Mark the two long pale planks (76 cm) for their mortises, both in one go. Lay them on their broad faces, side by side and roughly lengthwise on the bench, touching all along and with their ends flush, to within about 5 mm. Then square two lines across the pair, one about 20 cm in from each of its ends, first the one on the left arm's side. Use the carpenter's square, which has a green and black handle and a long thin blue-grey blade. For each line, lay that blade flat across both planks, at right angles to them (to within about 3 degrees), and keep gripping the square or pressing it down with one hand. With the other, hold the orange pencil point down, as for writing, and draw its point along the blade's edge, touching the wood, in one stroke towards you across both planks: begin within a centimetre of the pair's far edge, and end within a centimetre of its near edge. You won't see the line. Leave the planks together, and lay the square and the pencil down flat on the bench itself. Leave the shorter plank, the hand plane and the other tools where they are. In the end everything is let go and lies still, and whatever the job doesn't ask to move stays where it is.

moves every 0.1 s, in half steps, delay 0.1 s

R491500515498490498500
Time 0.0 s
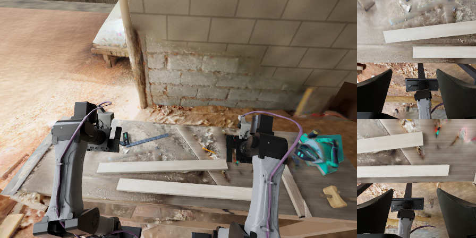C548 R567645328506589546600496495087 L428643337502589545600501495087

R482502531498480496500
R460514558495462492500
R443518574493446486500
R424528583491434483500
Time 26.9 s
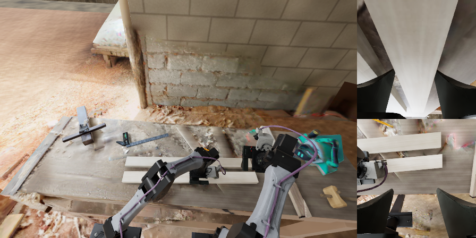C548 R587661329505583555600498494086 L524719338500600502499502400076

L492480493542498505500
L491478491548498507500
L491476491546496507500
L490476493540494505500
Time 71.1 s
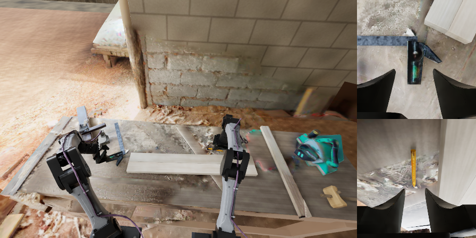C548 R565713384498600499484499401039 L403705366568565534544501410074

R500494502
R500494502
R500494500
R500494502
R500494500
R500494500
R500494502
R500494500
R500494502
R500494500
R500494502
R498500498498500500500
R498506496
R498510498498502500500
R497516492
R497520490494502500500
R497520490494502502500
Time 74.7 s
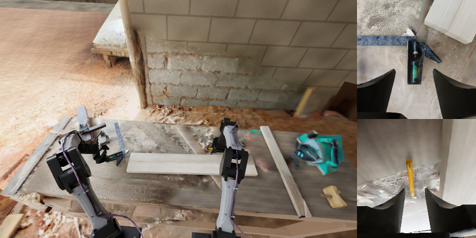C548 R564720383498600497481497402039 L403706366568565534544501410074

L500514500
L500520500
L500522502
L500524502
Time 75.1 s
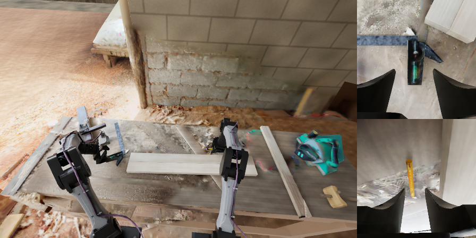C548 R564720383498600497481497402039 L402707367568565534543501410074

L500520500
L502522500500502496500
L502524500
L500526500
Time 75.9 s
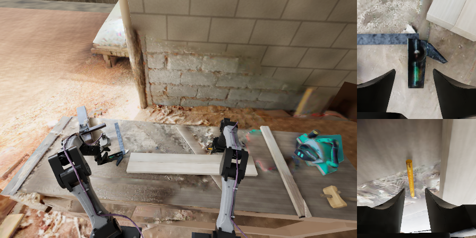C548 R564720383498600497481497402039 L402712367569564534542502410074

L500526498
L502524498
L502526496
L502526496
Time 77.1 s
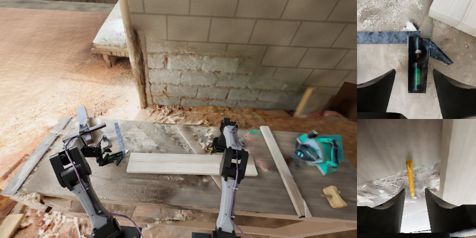C548 R564720383498600497481497402039 L403716368569563535543504410074

hold
R500500502500500500460 L498502500500500500460
R500500502500500500460 L498502500500500500460
R500502502500500500482 L498502500500500500460
R500506498498500500494 L498502502500500502464
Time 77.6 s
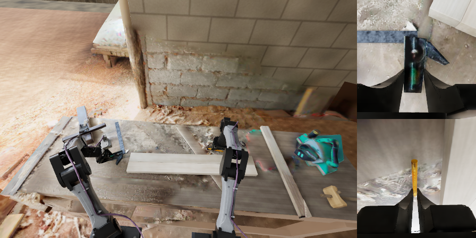C548 R564720384499600498481498402007 L403716368569563535543504410037

R500506498498500500494 L498502502500500502464
R500506498500500500494 L498502500500500500464
R502472506508500499494 L491470511508500507490
R501438510514500497494 L482440523517500513490
R500416502514500497494 L485418521517500513490
R501396492514500499494 L487396517515500511490
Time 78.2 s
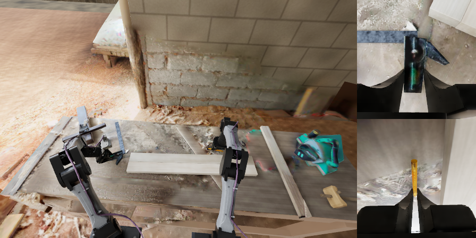C548 R564719384499600499481499402007 L402716368569563535543504410037

R495374482514498499494 L499370512517502509490
R492364473514496499494 L510356507519504509490
R470392496524480500494 L537354488519510511490
R451422521536462502494 L560356474521516511490
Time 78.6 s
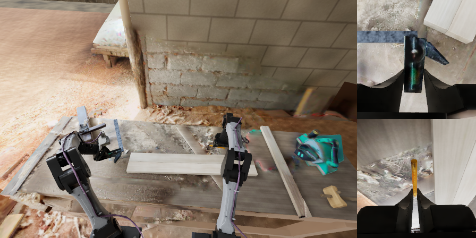C548 R563705382500600503482503402007 L403704366568564535542504409037

R428466535538446502494 L589378458517522509490
R412500534536436504494 L608406441514526505490
R408506532536430502494 L617444433510528505490
R408498526538428500494 L615468431508528505490
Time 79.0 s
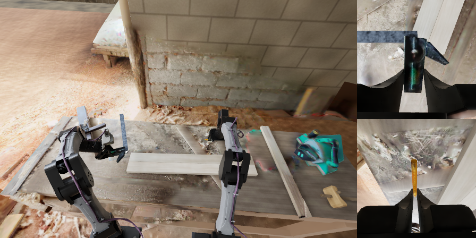C548 R554702391498597525505525403007 L417688358570565530532509406037

R410478522542428499494 L617482431506528504490
R409466516546428497494 L615484433508528507490
R409462510549430493494 L613492431504528504490
R408464504547430491494 L611500431498526502490
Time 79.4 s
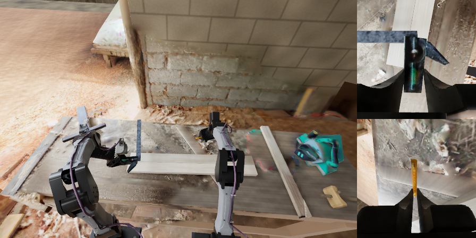C548 R540706399489588545536546419007 L437688346573567517515509402037

R408466494547430489494 L600512438494520502490
R410466490549432487494 L590520444492516501490
R413462482549432485494 L567528456490510501490
R413456478551434483494 L548534467490506501490
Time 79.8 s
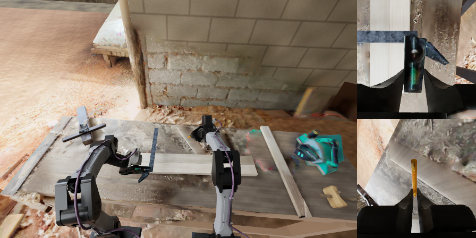C548 R525705402477575562561561449007 L454693336573568504500506400037

R414452472553436483494 L527538480492500499490
R416452467555436482494 L517540485494500500490
R418450461557438482494 L510534493
R421450455557440480494 L508530495
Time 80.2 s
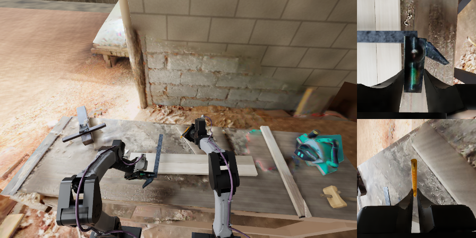C548 R511702402462558572576564488007 L458700333572569500498503400037

R423450447560442478494 L508516497
R424446443562444478494 L506504496
R428452435562446478494 L508498499
R430458429562448476494 L508496501
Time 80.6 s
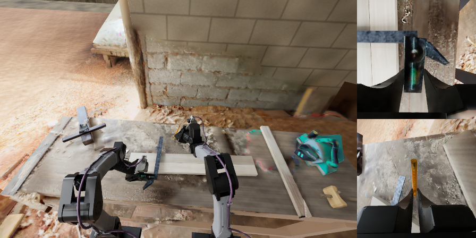C548 R499697397448539576579554527007 L458704332572570499498501400037

R435466424562450476494 L508496501
R439466420562452476494 L506496500
R447476418558458478494 L506496498
R455482421555462480494 L508496501
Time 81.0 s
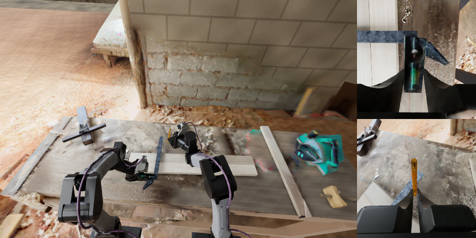C548 R488695388434521572574533558007 L458704332572570499498501400037

R464500432547468483494 L506496500
R472516440539472486494 L508496501
R483532455525480490494 L508496501
R492556465509486489494 L506496498
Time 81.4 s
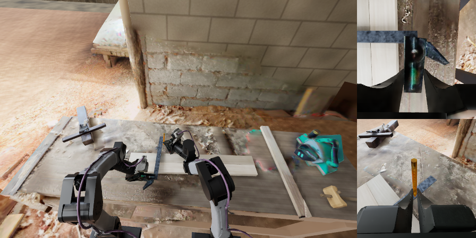C548 R482692380426506566567511574007 L458704332572570499498501400037

R498554472501490490494 L506496500
R500532476500492494494 L508496501
R499514478502492496494 L506496500
R499514478500492496494 L506496500
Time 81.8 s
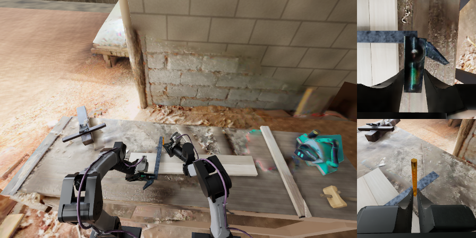C548 R481697379425507565566508575007 L458704332572570499498501400037

R499514478500492496494 L506496500
R499514480500492496494 L508496501
R499514480498492496494 L506496500
R499514480498492496494 L506496500
R499514480500492496494 L506496500
R499514480500494496494 L506496500
R499514480498494496494 L506496500
R499514480498494498494 L506496500
R501514480498494498494 L506496500
R501514480498494498494 L504496500
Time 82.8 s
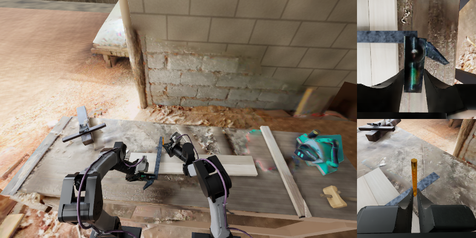C548 R481697378424507565565507576007 L458704332572570499498501400037

R501514480498494496494 L504496500
R501514480498494496494 L504496500
R501514480498494498494 L504496500
R501514480498494498494 L504496502
R501514480498494496494 L504496502
R501514480498494496494 L502496502
R499514480498494498494 L502496502
R501514480498494498494 L502496502
R501514480498494496494 L502496502
R501514480498494496494 L502496502
R501514480498494498494 L502496502
R501514480498494498494 L504502498500498498490
R501514480498494496494 L504506496498498496490
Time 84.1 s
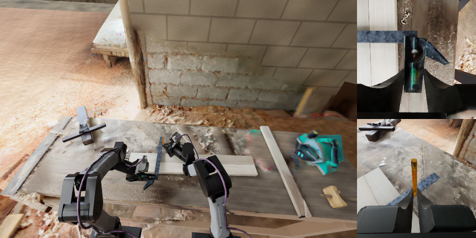C548 R481697378424507565565507576007 L459704332572569499498501400037

R501514480498494498494 L505510492
R501514480498494498494 L505512488494498498490
R501514480498494498494 L505516488494498498490
R501514480498494496494 L503514490494498498490
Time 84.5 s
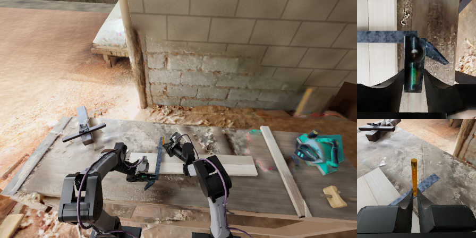C548 R481697378424507565565507576007 L459705331573568499499500400037

R501514480498494496494 L503514492
R499514480498494498494 L502514494
R501514480498494498494 L502516494
R501514480498494498494 L500516494
